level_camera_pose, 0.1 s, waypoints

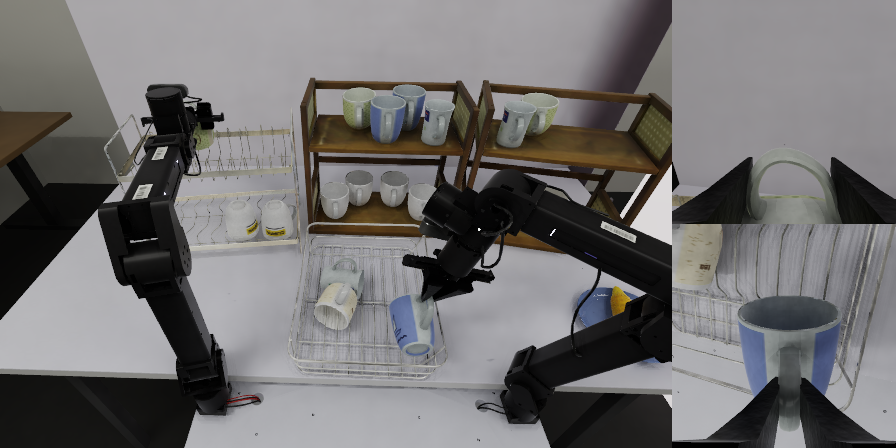R 168 531 420, -32 95 -1, 95 32 4, 13. L -352 343 832, -18 6 98, 98 5 18, 51. Camera 704, 0 65 76, 100 0 0
R542633355468595499595532504013 L412586458482506598598505518051

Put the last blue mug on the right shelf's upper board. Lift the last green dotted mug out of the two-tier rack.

R542626355469595497595531504000 L419583458490505599599511510010
